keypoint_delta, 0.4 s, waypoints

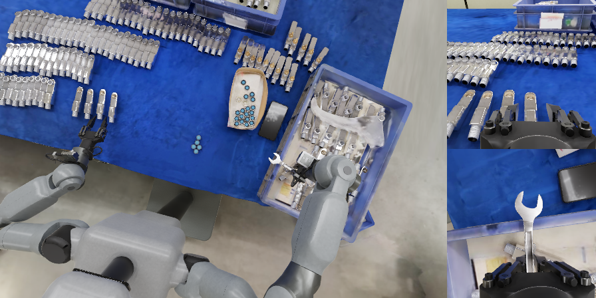R 280 883 -48, -6 100 -4, 52 6 85, 15. L -530 940 169, 7 50 86, 100 1 -9, 46. Camera 1053, 0 100 4, 100 0 0

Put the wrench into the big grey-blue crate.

R612541484507502536494497509 L500500500504499501495500501
